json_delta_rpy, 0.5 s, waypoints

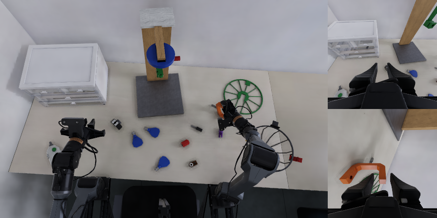R 431 -317 95, 77 29 -56, 45 36 81, 42. L 240 303 287, 80 2 -60, 2 -100 0, 25. Camera -6 -3 1088, 37 0 -93, 6 -100 2

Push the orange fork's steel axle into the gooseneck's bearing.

{"right": {"position": {"x": -0.3, "y": 0.3, "z": -0.2}, "rotation": {"roll": 0.0, "pitch": 0.1, "yaw": 0.1}, "grip": 0.00}, "left": {"position": {"x": 0.6, "y": -1.7, "z": -1.9}, "rotation": {"roll": -0.3, "pitch": 0.6, "yaw": -0.1}}}
